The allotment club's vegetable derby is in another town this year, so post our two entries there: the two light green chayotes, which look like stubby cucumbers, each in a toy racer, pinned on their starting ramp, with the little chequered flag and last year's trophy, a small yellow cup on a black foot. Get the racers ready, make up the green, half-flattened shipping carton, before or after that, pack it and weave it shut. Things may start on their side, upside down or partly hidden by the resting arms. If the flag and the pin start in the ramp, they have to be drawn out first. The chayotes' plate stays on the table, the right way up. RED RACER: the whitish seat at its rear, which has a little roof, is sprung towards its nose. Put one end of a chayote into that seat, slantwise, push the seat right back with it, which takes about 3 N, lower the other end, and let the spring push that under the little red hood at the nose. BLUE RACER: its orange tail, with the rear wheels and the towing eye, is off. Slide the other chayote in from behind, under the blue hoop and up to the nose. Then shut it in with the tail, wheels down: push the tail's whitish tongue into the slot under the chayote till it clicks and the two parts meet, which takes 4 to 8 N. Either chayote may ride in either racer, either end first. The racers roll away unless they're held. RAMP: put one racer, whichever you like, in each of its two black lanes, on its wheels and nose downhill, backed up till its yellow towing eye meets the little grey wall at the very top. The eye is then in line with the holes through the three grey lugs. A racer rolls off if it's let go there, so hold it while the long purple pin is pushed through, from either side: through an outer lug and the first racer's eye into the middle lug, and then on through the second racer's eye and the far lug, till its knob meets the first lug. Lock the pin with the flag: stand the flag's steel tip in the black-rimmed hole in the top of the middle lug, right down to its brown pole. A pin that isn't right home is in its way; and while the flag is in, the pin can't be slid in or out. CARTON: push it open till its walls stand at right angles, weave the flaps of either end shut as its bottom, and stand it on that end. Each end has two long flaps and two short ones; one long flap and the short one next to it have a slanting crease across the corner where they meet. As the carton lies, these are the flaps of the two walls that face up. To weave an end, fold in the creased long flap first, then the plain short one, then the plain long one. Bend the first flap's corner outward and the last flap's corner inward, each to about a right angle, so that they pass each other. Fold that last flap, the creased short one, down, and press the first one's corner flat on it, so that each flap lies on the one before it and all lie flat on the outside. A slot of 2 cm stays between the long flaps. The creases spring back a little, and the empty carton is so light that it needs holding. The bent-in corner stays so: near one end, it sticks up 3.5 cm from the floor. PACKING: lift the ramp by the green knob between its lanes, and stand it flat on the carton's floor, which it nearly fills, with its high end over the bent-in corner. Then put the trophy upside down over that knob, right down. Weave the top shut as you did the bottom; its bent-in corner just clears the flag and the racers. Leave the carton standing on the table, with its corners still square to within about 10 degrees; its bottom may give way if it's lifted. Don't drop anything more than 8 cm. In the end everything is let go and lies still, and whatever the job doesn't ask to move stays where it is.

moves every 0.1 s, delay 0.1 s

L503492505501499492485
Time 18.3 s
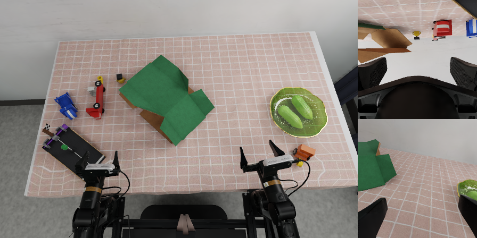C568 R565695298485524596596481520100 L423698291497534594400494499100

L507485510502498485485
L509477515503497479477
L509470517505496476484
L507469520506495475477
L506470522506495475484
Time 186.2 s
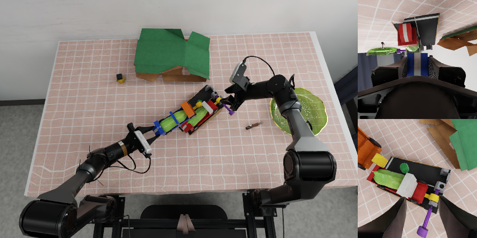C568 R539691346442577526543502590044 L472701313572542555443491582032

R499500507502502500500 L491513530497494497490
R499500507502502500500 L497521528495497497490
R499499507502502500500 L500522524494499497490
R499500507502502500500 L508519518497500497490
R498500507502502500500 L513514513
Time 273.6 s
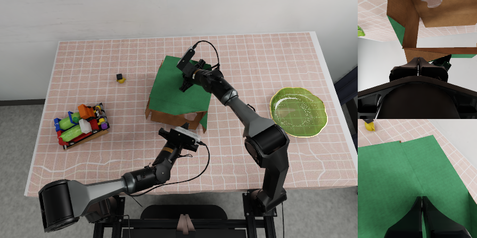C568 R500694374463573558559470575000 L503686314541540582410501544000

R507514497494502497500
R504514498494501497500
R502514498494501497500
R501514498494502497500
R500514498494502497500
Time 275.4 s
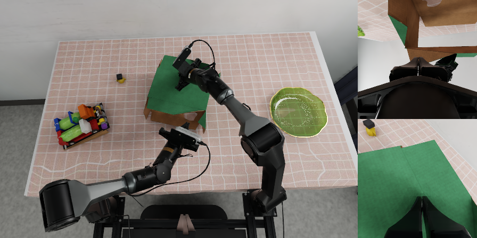C568 R496694375462572558559471575000 L503686314540540582410500544000

R506512496495501497500
R506512497495501497500 L508503509
R506512497495501497500 L516505518
R506512497496500497500 L519508525
R506512497496500497500 L518510527
R506512497496500497500 L510501528
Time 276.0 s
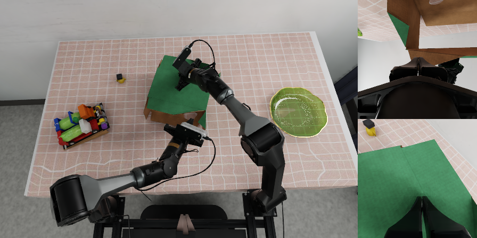C568 R496694375463573558560471575000 L508688319539540583410499543000

R506512497496501497500 L503492529
R506512497496501497500 L498492530
R506512497496500497500 L495498530501502500500
R506512497496500497500 L496501521
R506512497496500497500 L497501511
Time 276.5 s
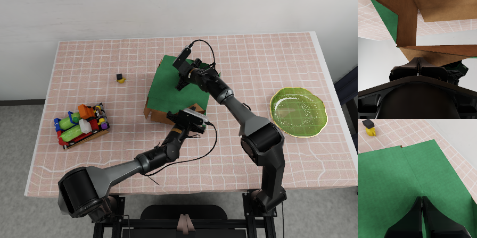C568 R496694375463573558560471575000 L509687331540540582410500544000

R506512497496500497500 L498500506
R506512497496500497500 L498501504
R506512496496500497500 L492489496
R506512497496500497500 L487476488500500498500
R506512497496500497500 L475464489502499496500
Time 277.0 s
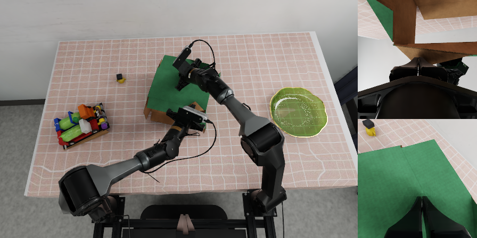C568 R496694375463573558560471575000 L509685332541539583410500544000

R506512497496500497500 L465459493502499494500
R506512497496500497500 L459477495500499498500
R506512497496500497500 L459495496497499501500
R506512497496500497500 L465508495496500503500
R506512497496500497500 L477510495496501502500
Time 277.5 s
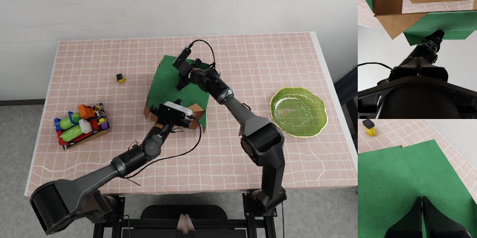C568 R496694375463573558560471575000 L495673331539535585409502541000

R506512497496500497500 L484512495496501502500
R506512497496500497500 L487513495496501503500
R506512497496500497500 L488514495496501503500
R506512497496500497500 L490513495496501502500
R506512497496500497500 L491512495496501501500
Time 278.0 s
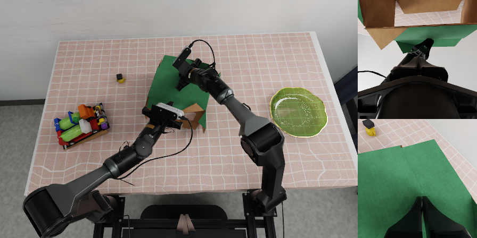C568 R496694375463573558560471575000 L489677330538540584409500541000

R506512497496500497500 L492511495497501501500
R506512497496500497500 L493510496497501502500
R506512497496500497500 L493510496497501502500
R506512497496500497500 L493509496497501501500
R506512497496500497500 L495507495
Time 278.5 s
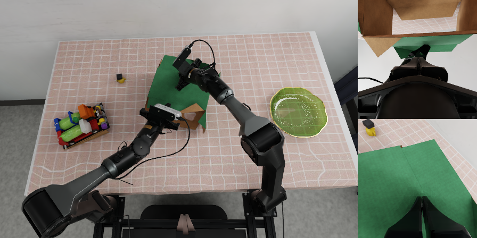C568 R496694375463573558560471575000 L486680330536543583409499541000

R506512497496500497500 L497505496
R506512497496500497500 L498503496
R506512497496500497500 L498503496
R506512497496500497500 L498503496
R506512497496500497500 L498503496
R506512497496500497500 L498503496
R506512497496500497500 L498503497
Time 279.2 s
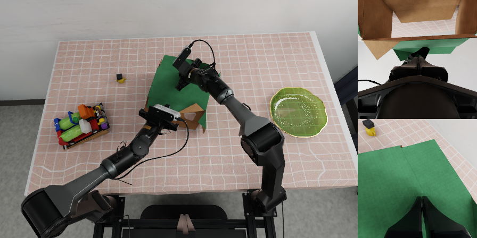C568 R496694375463573558560471575000 L485681330536544582409499541000

R506512497496500497500 L499502498
R506512497496500497500 L499502498
R506512497496500497500 L499502498
R506512497496500497500 L499502498
R506512497496500497500 L499502498
R506512497496500497500 L499502498
R506512497496500497500 L499502498
R506512497496500497500 L499501498
R506512497496500497500 L499500498
R506512497496500497500
R506512497496500497500 L499501498
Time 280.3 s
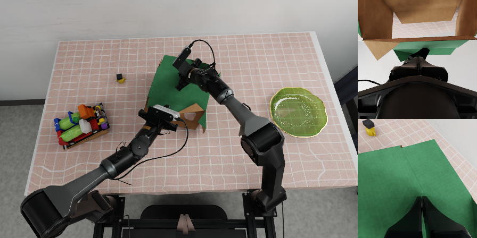C568 R496694375463573558560471575000 L485681329537544582409500541000

R506512497496500497500 L499501499
R506512497496500497500 L500502499
R506512497496500497500 L500501499
R506512497496500497500 L500501498
R506512497496500497500
R506512497496500497500
R506512497496500497500 L503514504
R506512497496500497500 L506526509
R506512497496500497500 L505536504
R506512497496500497500 L500539497
R506512497496500497500 L499538498
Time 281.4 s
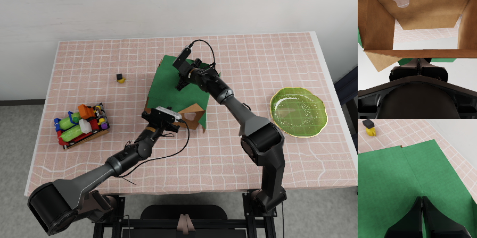C568 R496694375463573558560471575000 L486689330537545581409501541000

R506512497496500497500 L501538503
R506512497496500497500 L504536513
R506512497496500497500 L506533520
R506511497496500497500 L506525525
R506511497496500497500 L507516527
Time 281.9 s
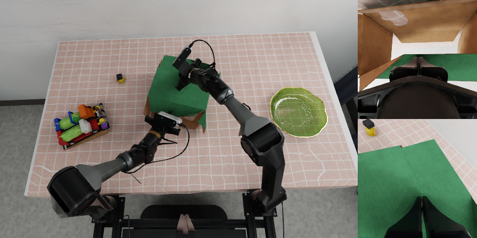C568 R496694375463573558560471575000 L487704333537545581409500541000

R506511497497500497500 L506506520
R506511497497500497500 L504501512
R505511497497500497500 L494492496
R505512497496500497500 L486483484502499498500
R505511497496500497500 L484481481502499498500
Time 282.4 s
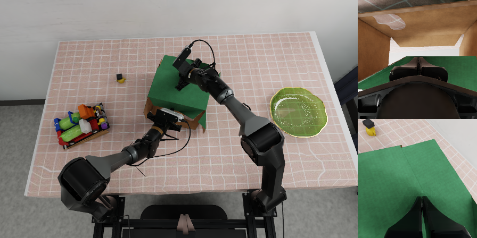C568 R496694375463573558560471575000 L487706337537545581409501541000

R505511497496500497500 L475491482498497500500
R505511497496500497500 L466501484493495502500
R505511497497500497500 L473505489493495502500
R505511497497500497500 L483519497491496504500
R505511497497500498500 L491532503489497505500
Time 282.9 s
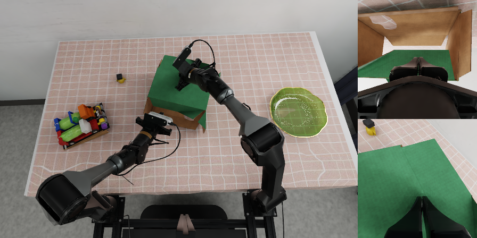C568 R496694375463573557560471575000 L477703331533549581407502537000

R505512497497500498500 L494542505487498506500
R505512497497500497500 L497532505490498505500
R505512497497500497500 L501529511493499503500
R505511497497500498500 L503530518495499503500
R505511497497500498500 L504527518496499502500
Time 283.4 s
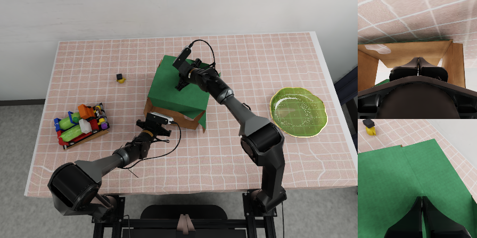C568 R496694375463573557560471575000 L475717332526563573406500534000

R505511497497500497500 L502521508
R505512497497500497500 L501515499
R505511497497500497500 L500512496
R505511497497500498500 L498514494
R505512497497500498500 L499512495
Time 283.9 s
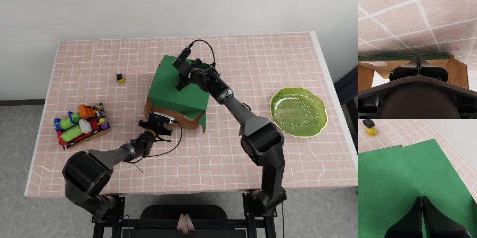C568 R496694375463573557560471575000 L475725334525565572405500532000

R505511498497500497500 L500508496
R505512497497500497500 L500505497
R505511498497500497500 L500504498
R505511497497500498500 L498487493501501500500
R505511497497500498500 L496470488503501499500
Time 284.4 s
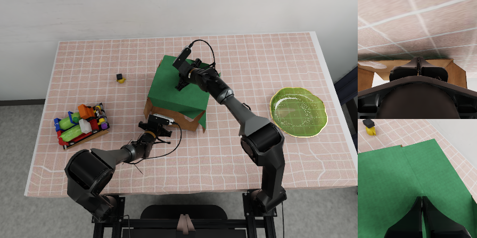C568 R496694375463573557560471575000 L475726333525564572405500532000

R505511498497500497500 L493453484507501496500
R505512498497500497500 L490445483510501493500
R505511497497500497500 L484444484513501491500
R505511497497500498500 L478445485514501491500
R505512497497500498500 L468451488514501494500
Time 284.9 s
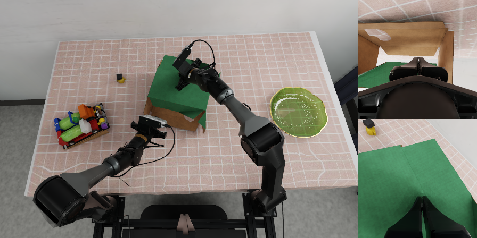C568 R496694375463573557560471575000 L471705328531552579406505534000

R505512497497500497500 L460456490515501497500
R505511498497500497500 L459481497507500503500
R505511497497500497500 L463503504500500507500
R505511497497500498500 L472514506496500508500
R505511497497500498500 L484525510492500506500
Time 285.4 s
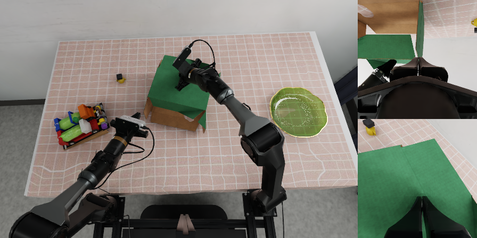C568 R496694375463573557560471575000 L455694327530541586406501533000

R505512497497500497500 L494535514489500505500
R505512498497500497500 L498538518488500504500
R505511498497500497500 L502535524490500502500
R505511497497500497500 L505533528493500501500
R505512497497500498500 L507526525496501501500
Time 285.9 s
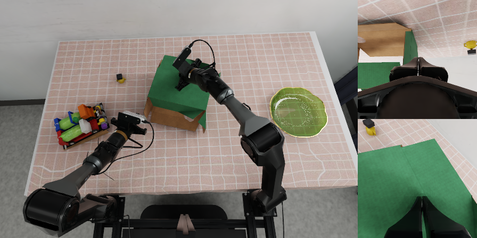C568 R496694375463573557560471575000 L452708333527556578406499533000

R505511497497500498500 L517512512
R505512497497500497500 L526502501
R505512497497500497500 L535498500
R505512497497500498500 L537497504
R505511497497500498500 L535497514
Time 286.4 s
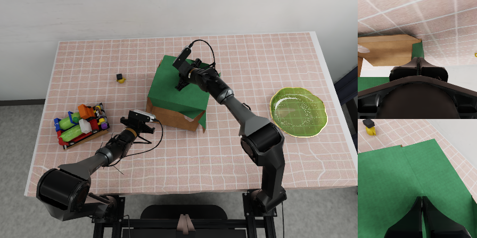C568 R496694375463573557560471575000 L460714334527560576406499534000

R505511497497500497500 L533496521502499499500
R505512497497500497500 L526495525
R505512497497500498500 L521496526
R505511497497500498500 L513496518
R505511497497500497500 L508496511
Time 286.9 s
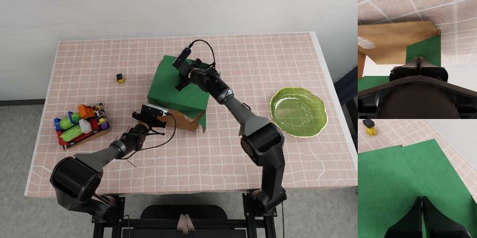C568 R496694375463573557560471575000 L471714341526559576405499533000

R505512497497500497500 L508497493499503500500
R505512498497500497500 L511498479496505500500
R505511497497500497500 L517504474490508501500
R505511497497500498500 L520513473486510502500
R505512497497500498500 L518519474482510505500
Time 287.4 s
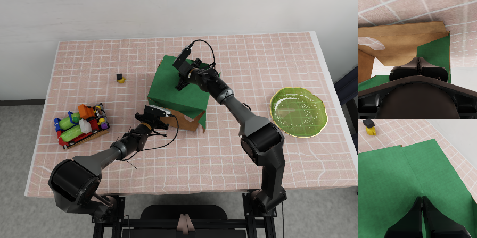C568 R496694375463573557560471575000 L474715337529564571407502537000

R505511498497500497500 L516516477483510505500
R505512498497500497500 L511509485488507504500
R505512497497500497500 L506508487490505505500
R505511497497500498500 L503508488490505506500
R505512497497500498500 L502508488490504507500
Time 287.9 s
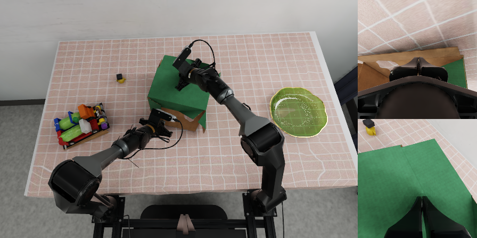C568 R496694375463573557560471575000 L478721328531579552411504546000

R505512498497500497500 L501506492493503505500
R505512497497500497500 L499506494495502505500
R505512497497500497500 L499505495495502505500
R505511497497500498500 L498505494495502506500
R505512497497500498500 L497505494494502506500
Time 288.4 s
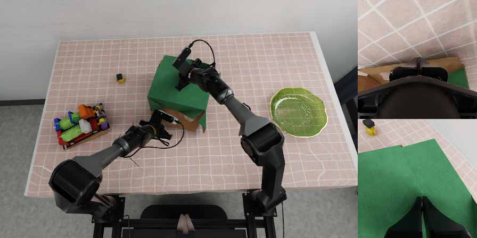C568 R496694375463573557560471575000 L477723324526586543412502548000

R505512497497500497500 L497505494494502506500
R505512497497500497500 L498505495495502505500
R505512497497500497500 L500503498497501503500
R505511497497500498500 L501502500
R505511497497500498500 L502501501
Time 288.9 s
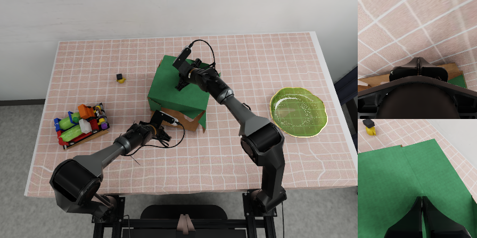C568 R496694375463573557560471575000 L475724322521590537413500549000

R505511498497500497500 L502500501
R505512498497500497500 L502501501
R505511497497500497500 L502501502
R505511497497500497500 L502500502
R505512497497500498500 L502500502
R505512497497500498500 L502500502
R505511498497500497500 L502500502
R505512497497500497500 L502501502
R505511497497500497500 L502501501
R505511498497500498500 L502501501
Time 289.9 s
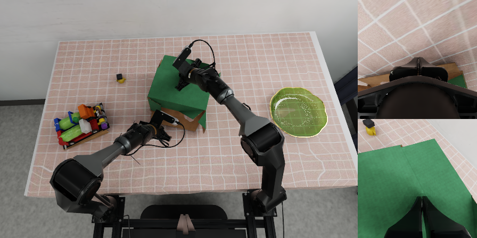C568 R496694375463573557560471575000 L475724322521590537413500549000

R505512497497500498500 L502500501
R505511497497500497500
R505511498497500497500
R505511498497500497500
R505511497497500497500
R505511497497500498500
R505512497497500498500
R505512497497500497500
R505512497497500497500
R505512497497500497500 L499508501
R505511497497500498500 L498516502
R505511498497500498500 L498519502
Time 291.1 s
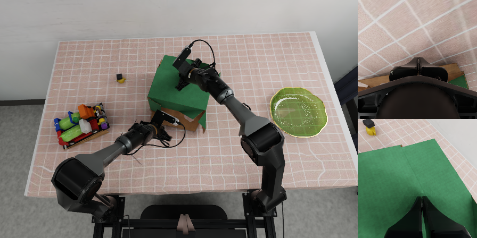C568 R496694375463573557560471575000 L476725322521591537413500550000

R505511497497500497500 L497518502
R505511498497500497500 L497512500
R505512498497500497500 L498506500
R505511497497500498500 L497503500
R505511497497500498500 L497503499
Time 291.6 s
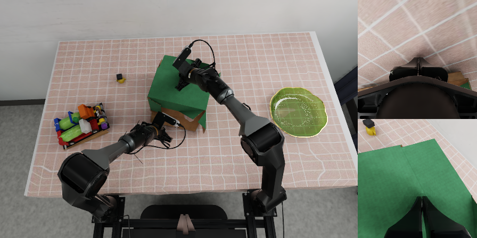C568 R496694375463573557560471575000 L476730323521591537414499551000

R505512497497500497500 L498502503
R505511498497500497500 L499502507
R505511498497500497500 L500502511
R505512497497500497500 L501502513
R505511497497500498500 L501494513504498497500
R505511497497500498500 L500485513508498495500
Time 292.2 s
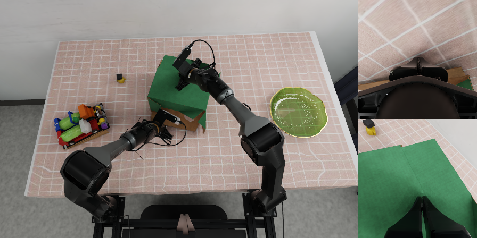C568 R496694375463573557560471575000 L477730326521590538414499551000

R505512498497500497500 L501478518510498494500
R505512498497500497500 L503472524512499493500
R505512497497500497500 L505471530513499493500
R504511497497500497500 L507470536513499493500
R504512497497500498500 L508473539513498493500
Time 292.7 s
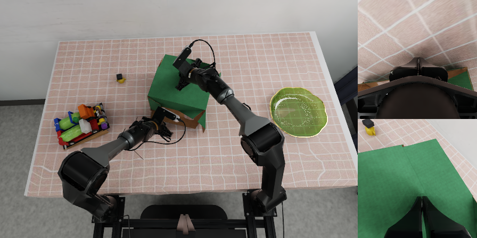C568 R497694375463573558560471575000 L478726330525587543414499551000

R504511497497500498500 L507479539512498493500
R504512497497500497500 L504487528508499495500
R504512497497500497500 L501491518506499497500
R504511497497500498500 L500491513505499497500
R504511497497500498500 L500490512505499497500
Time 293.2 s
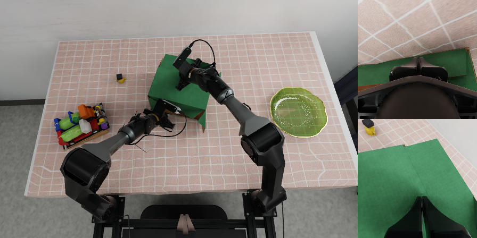C568 R497694375463573558560471575000 L480723337530583548414501552000

R504511497497500497500 L498483499507500496500
R504511497497500497500 L497476486508499495500
R504511496497500498500 L496476484508499495500
R504511496497500498500 L498463484511499493500
R504512497497500497500 L501448485515501491500
